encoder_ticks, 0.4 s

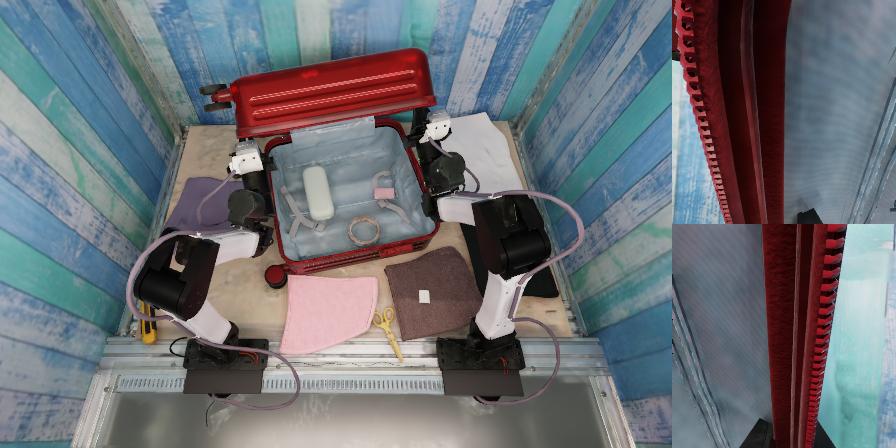R joints 17 110 58 79 3 -6, 505 -160 326, 87 20 44, 19 -98 7, 10. L joints -22 92 38 85 -31 12, 415 236 334, 88 21 43, 20 -98 7, 12. Camera -170 18 947, 50 2 -87, 0 -100 -2
2245,3295,2702,2944,2087,1980,10,1800,3096,2477,3010,1696,2188,12

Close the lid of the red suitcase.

2246,3294,2704,2958,2090,1984,4,1799,3094,2484,3042,1707,2191,5
